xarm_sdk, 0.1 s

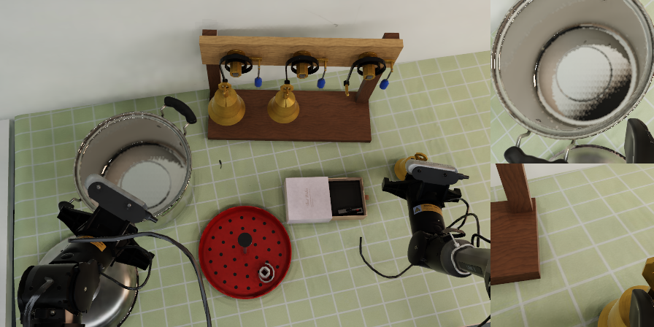R 361 -318 74, 83 -27 -49, -32 -95 -1, 12. L 295 234 256, 54 -18 -82, -61 -76 -24, 14. Camera 95 74 987, 33 -5 -94, -15 -99 0
right.set_servo_cartesian([360.5, -317.9, 74.5, -179.1, -60.8, -19.2])
right.set_gripper_position(98)
left.set_servo_cartesian([294.9, 233.8, 255.5, -163.9, -31.2, -47.0])
left.set_gripper_position(119)

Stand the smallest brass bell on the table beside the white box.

right.set_servo_cartesian([355.3, -316.5, 61.0, -178.7, -59.7, -11.4])
right.set_gripper_position(0)
left.set_servo_cartesian([294.8, 233.6, 255.4, -164.0, -31.2, -47.0])
left.set_gripper_position(113)
